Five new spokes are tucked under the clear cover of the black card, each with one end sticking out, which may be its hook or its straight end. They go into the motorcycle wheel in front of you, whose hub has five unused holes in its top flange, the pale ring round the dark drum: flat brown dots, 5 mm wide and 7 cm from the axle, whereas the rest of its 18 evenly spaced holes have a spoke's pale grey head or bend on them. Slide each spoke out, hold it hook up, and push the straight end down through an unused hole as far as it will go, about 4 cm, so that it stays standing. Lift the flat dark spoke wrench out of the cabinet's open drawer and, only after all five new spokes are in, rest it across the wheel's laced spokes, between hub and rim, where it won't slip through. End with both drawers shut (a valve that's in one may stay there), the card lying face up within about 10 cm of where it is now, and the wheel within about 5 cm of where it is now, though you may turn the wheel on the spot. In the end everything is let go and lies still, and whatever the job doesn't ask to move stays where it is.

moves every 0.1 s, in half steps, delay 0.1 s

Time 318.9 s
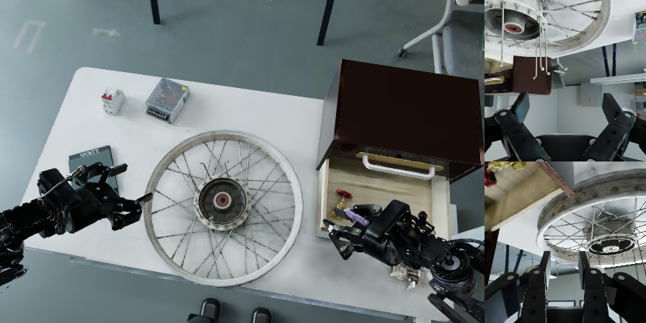C569 R551694293455575549427500432031e605599227 L444678309562554557568498427087e372600241

R556504506495516495500
R554504507495516495500
R566506507493520493500
R579508508493524493500
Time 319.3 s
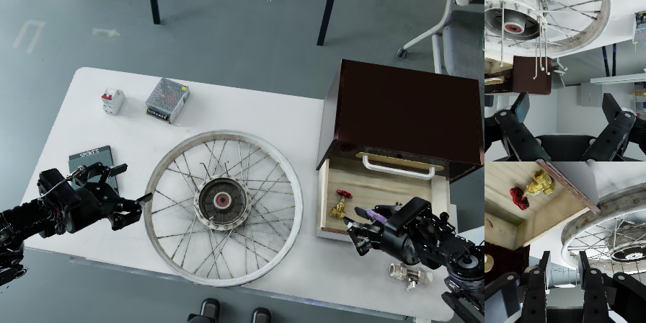C569 R563696294464579550419500442031e606598224 L444678309562554557568498427087e372600241

R554504507495516495500
R554506505495516495500
R564508505493520497500
R578510506491524495500
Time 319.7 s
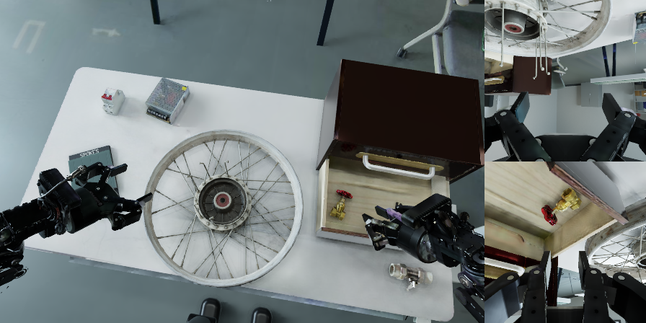C569 R576697296473582551412501453031e607597222 L444678309562554557568498427087e372600241

R555508502493518495500
R554510505493520495500
R566514505489526496500
R558512506491522495500
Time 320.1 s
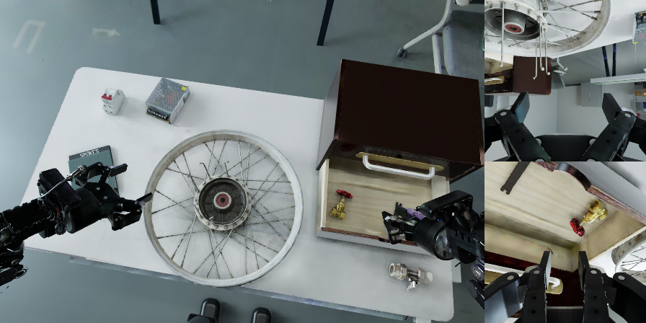C569 R589699296484586549405500468031e607598222 L444678309562554557568498427087e372600241

R552514507489524496500
R558518506485532497500
R558518506485536497500
R552518505485536497500
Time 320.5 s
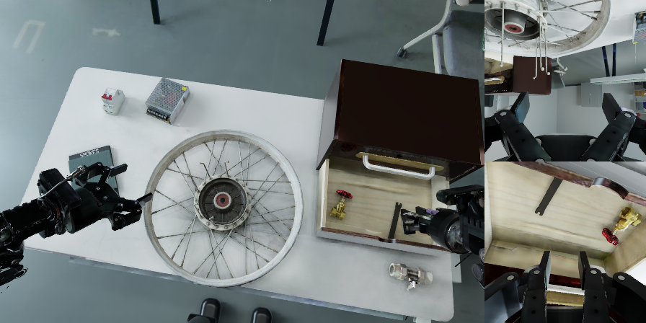C569 R600702297496590543401500490031e605599225 L444678309562554557568498427087e372600241

R543520505484534499500
R535522504484534501500
R529524503484534501500
R525524502484534501500
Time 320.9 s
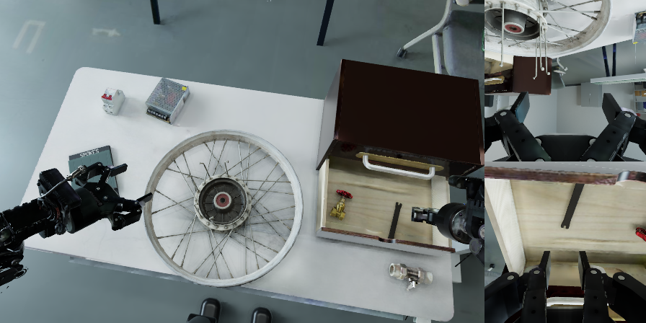C569 R609706298505595532401500516031e603602231 L444678309562554557568498427087e372600241

R517526503484534503500
R509528503484534503500
R502542502490520502500
R498550500
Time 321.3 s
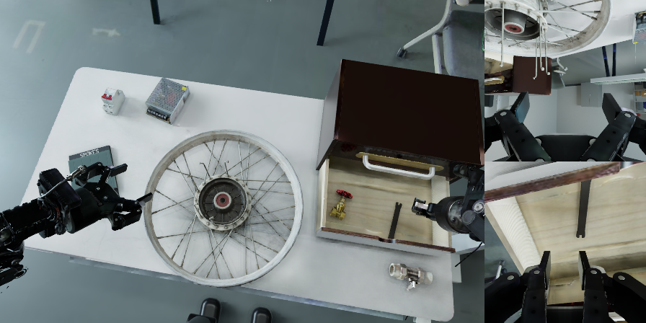C569 R612712298509597522407500537031e600607237 L444678309562554557568498427087e372600241

R497550496
R498530498
R498524498
R498524500
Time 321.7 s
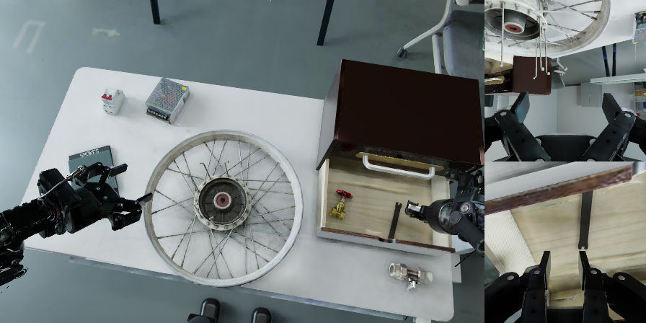C569 R612719298509597522407500537031e598612240 L444678309562554557568498427087e372600241

R498524498
R498520498
R498518500
R498516500
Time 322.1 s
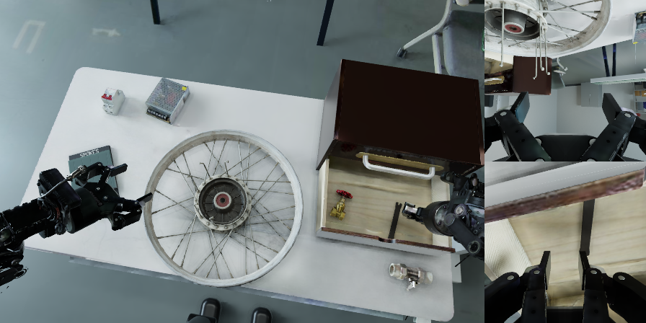C569 R612723298509597521407500537031e597615241 L444678309562554557568498427087e372600241

R498516500
R498516500
R498510498
R498504498
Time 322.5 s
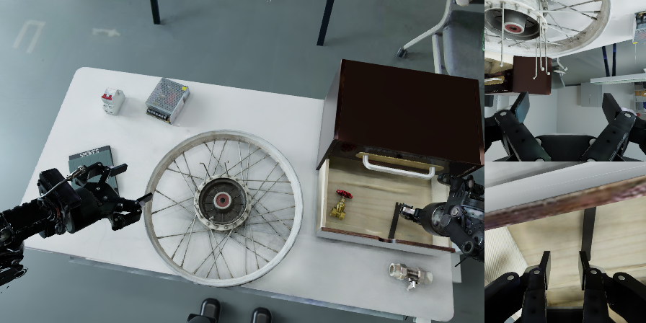C569 R612725298509597521407500537031e596617241 L444678309562554557568498427087e372600241

hold
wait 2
R494502501
R488504502
R488502502
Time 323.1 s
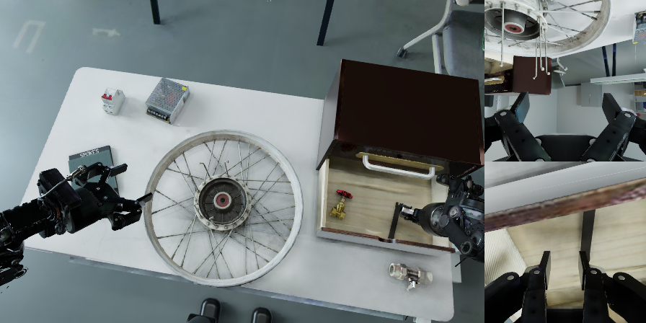C569 R611726298509597521407501537031e596617241 L444678309562554557568498427087e372600241

R486502500
R486504502
R489502504
R489504504
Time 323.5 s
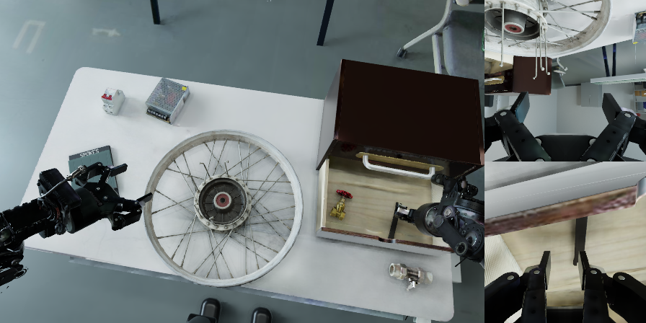C569 R608727298509597521407501537031e596617242 L444678309562554557568498427087e372600241

R486506502
R486506502
R490508500
R490510500
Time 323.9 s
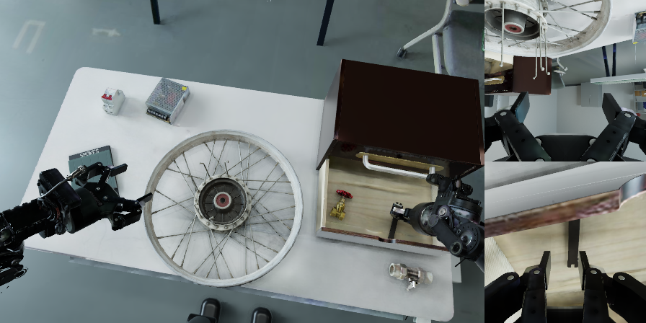C569 R606728299509597521407500537031e595618242 L444678309562554557568498427087e372600241

R492508499
R492508501500498500500
R492512501
R492510501
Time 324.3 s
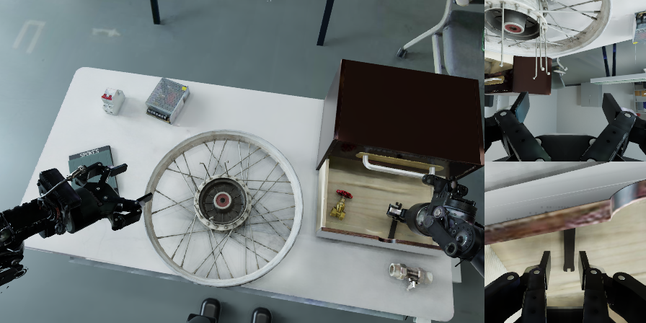C569 R605729299509597522407501536031e594619243 L444678309562554557568498427087e372600241

R494512501
R496512501
R496512501
R496512501
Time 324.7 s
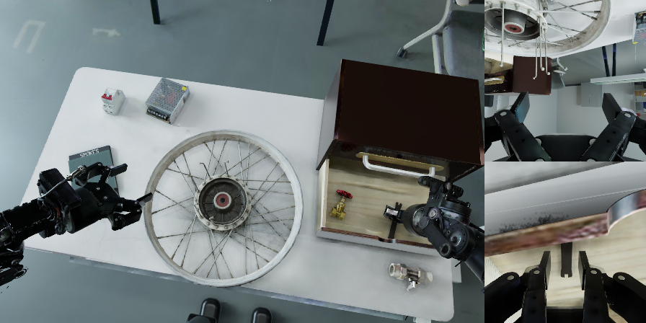C569 R604732299509597521407501536031e593621243 L444678309562554557568498427087e372600241

R498514500
R498510500
R498508500
R498508502
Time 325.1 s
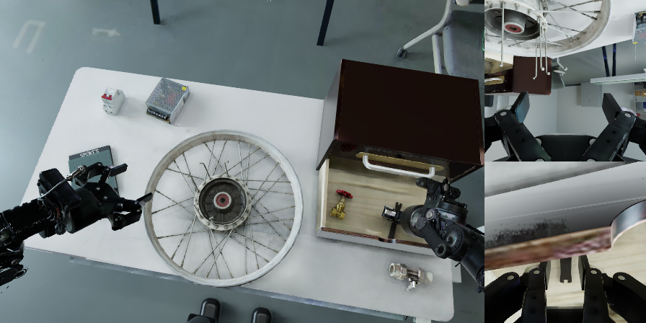C569 R604734299509597521407501536031e593623244 L444678309562554557568498427087e372600241

R498508500
R498506500
R498506500
R500506502
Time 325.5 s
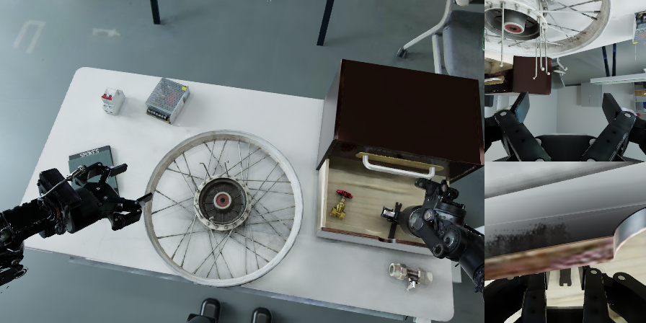C569 R604735299509597521407501536031e592624244 L444678309562554557568498427087e372600241

R500506500
R498506500
R498506500
R500500500
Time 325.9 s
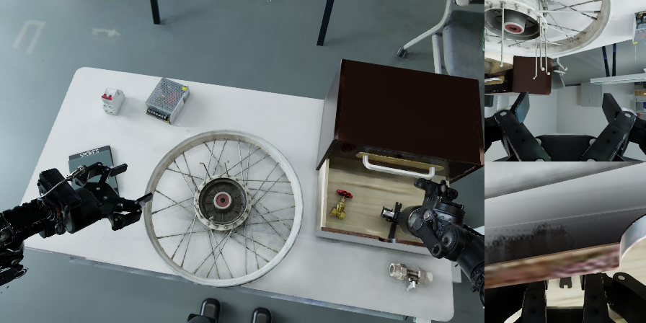C569 R604736299509597522407501536031e592625244 L444678309562554557568498427087e372600241

R500500500
R500498500
hold
hold
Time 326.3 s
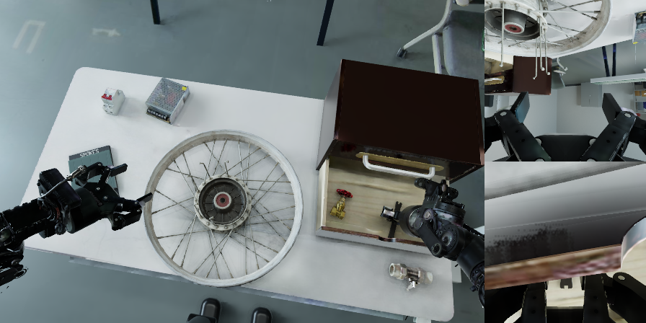C569 R604736299509597521407501536031e592625244 L444678309562554557568498427087e372600241

hold
R500498500500500500469
R500500500500500500469
R500500500500500500480
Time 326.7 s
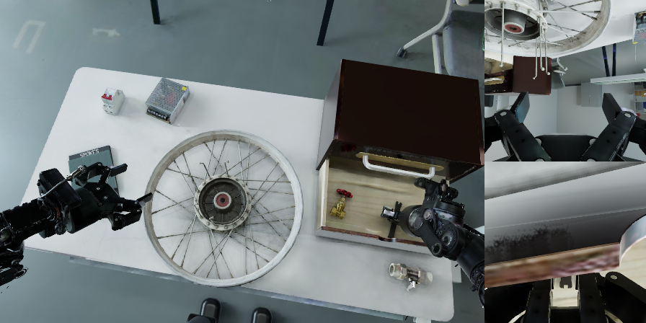C569 R604735299509597521407501536013e592624244 L444678309562554557568498427087e372600241

R500500500500500500488
R500500500500500500488
R500500500500500500488
R500478500
R500456500
R507424503
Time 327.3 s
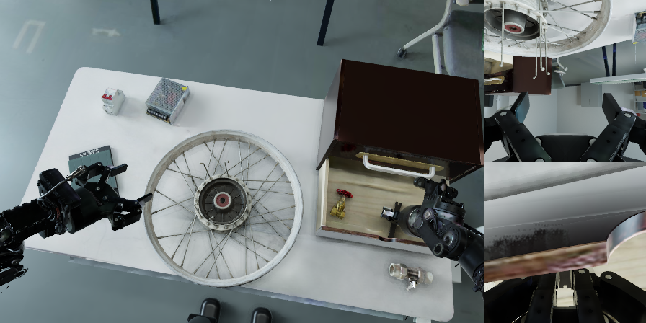C569 R603732299509597521407501535013e593620243 L444678309562554557568498427087e372600241

R507406503
R505396505
R505394505
R505434505
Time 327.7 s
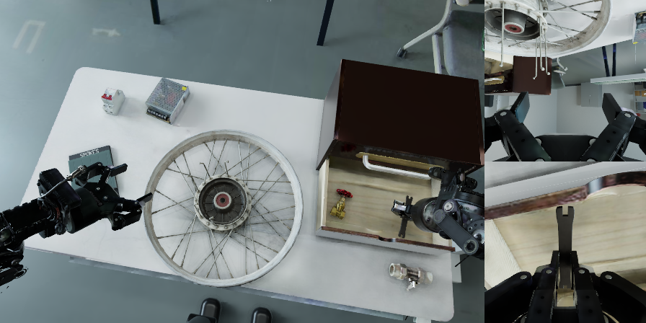C569 R603713298509598520407501535013e598609240 L444678309562554557568498427087e372600241

R505474505
hold
hold
hold
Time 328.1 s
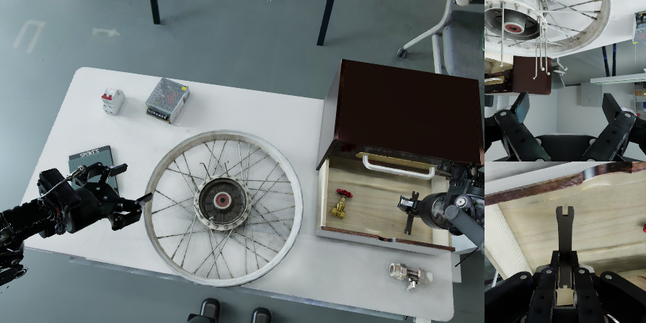C569 R604710299509597521407500536013e599605238 L444678309562554557568498427087e372600241

R474490501
R443482502500498500490
R426476505
R454484504
R452492504500494500490
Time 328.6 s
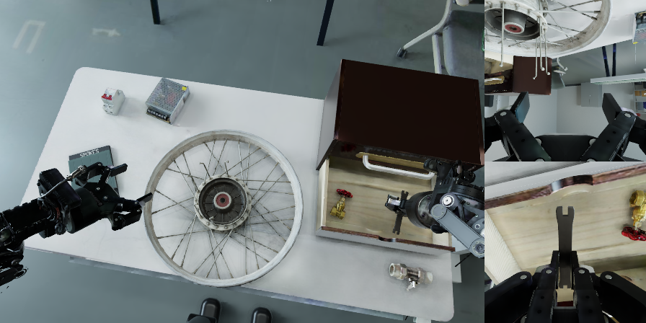C569 R593707299508597521406500535013e597602240 L444678309562554557568498427087e372600241

R438494503e474480527
R418494504500494502490e465476535
R448494507500494500490
R448496505500494500490
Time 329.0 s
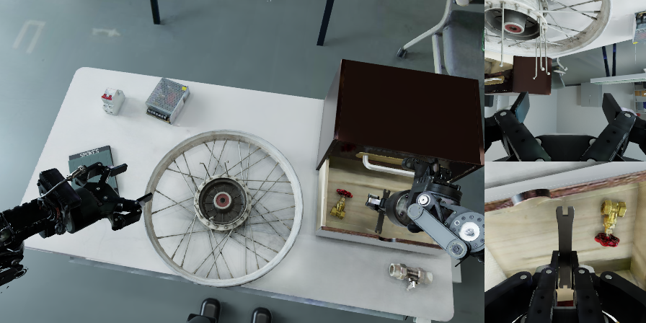C569 R582706299507597521406500533013e593599244 L444678309562554557568498427087e372600241

R437498501
R419498502500494500490e452480537
R447500501498494500490e455476532
R446496507500492500490
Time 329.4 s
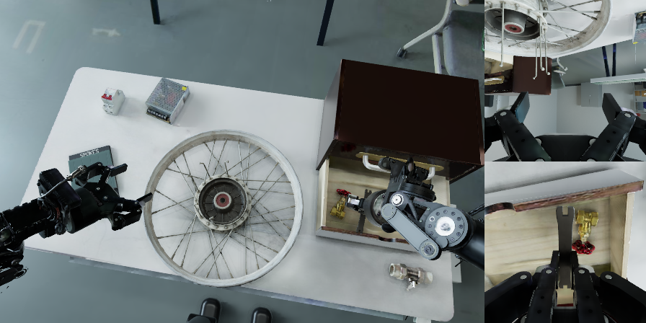C569 R570705299507598521405500531013e587597249 L444678309562554557568498427087e372600241

R436498505
R419502502500494500490
R445502502e446482528
R445504502e438480529
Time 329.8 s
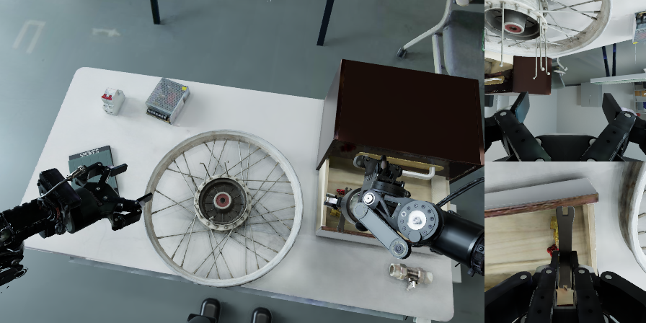C569 R558706299506598520404500529013e579596254 L444678309562554557568498427087e372600241

R436500507500494498490
R421504504500492500490
R450504503
R447508501500496500490e438492519
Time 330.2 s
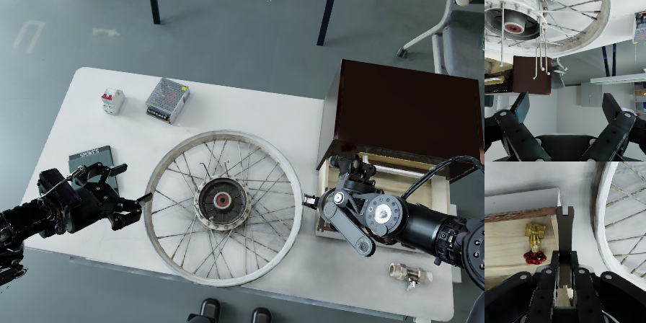C569 R547706300506598521404500526013e569594258 L444678309562554557568498427087e372600241

R438512503498496498490e425496521
R420512506500490498490
R447510501
R455526500
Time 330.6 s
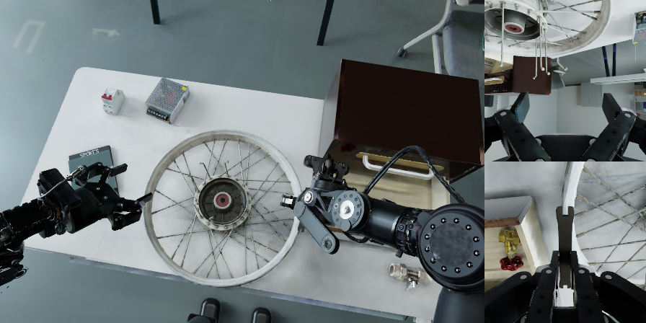C569 R535708300505598520403501524013e558596262 L444678309562554557568498427087e372600241

R453542500500496500490e449534513
R440552496e443542512
R463552498
R485552497
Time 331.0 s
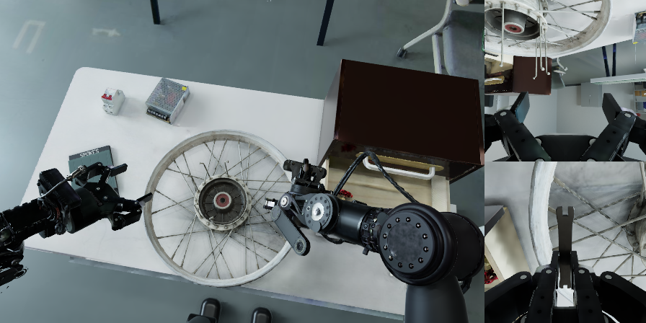C569 R526717301505598520403500522013e551602263 L444678309562554557568498427087e372600241

R499542496
R497530496
R498518500
R498514500
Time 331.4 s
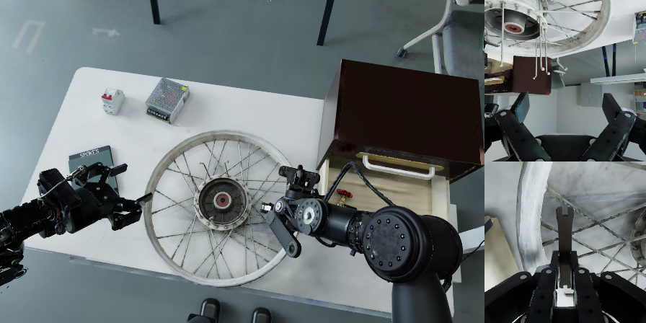C569 R527723301505598520403501522013e549607264 L444678309562554557568498427087e372600241

R498508498500498500515
R498504498500498500515
R498502498500500500513
hold
